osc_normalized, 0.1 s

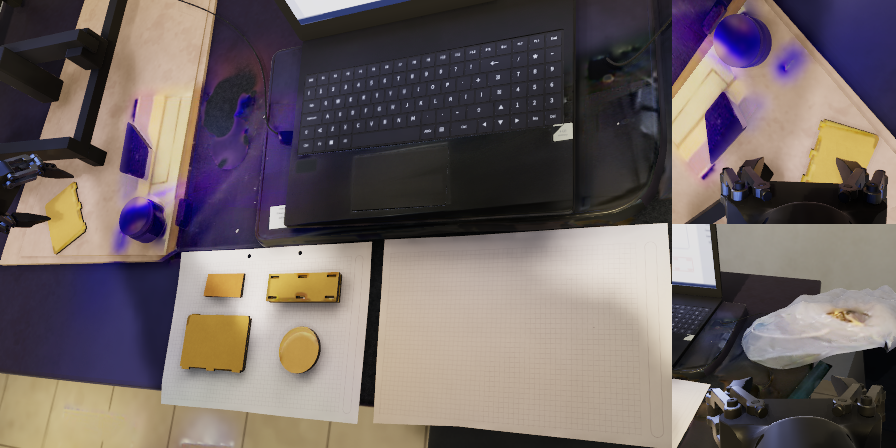R 296 -342 177, 78 20 -59, 25 -97 1, 89. L 395 684 69, 27 0 -96, -75 63 -21, 83. Camera 150 -208 716, 26 50 -83, 15 -87 -48

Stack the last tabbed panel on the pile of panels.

[0.000, 0.000, 0.000, 0.000, 0.000, 0.000, -1.00, -0.005, 0.063, 0.006, -0.010, 0.031, -0.070, -0.85]
